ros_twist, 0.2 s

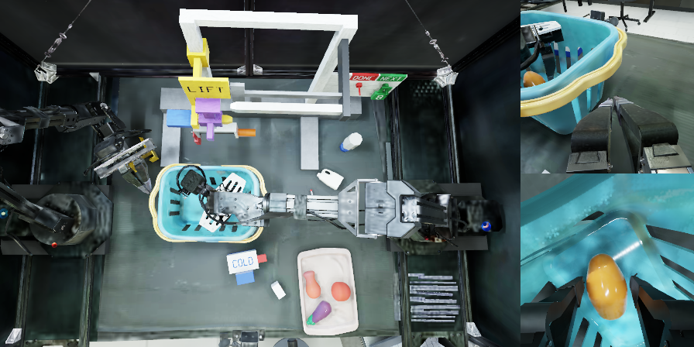R 40 65 27, 5 7 -100, -84 55 0, 46. L 81 260 100, -84 -49 -22, -51 86 0, 0. Camera 1 -1 899, 14 -3 -99, 0 -100 3

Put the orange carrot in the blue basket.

right_twist: {linear: {x: 0.001, y: -0.002, z: 0.065}, angular: {x: 0.00, y: 0.00, z: 0.00}}
right_gripper: {position: 0.047}
left_twist: {linear: {x: 0.000, y: 0.000, z: 0.000}, angular: {x: 0.00, y: 0.00, z: 0.00}}
left_gripper: {position: 0.000}
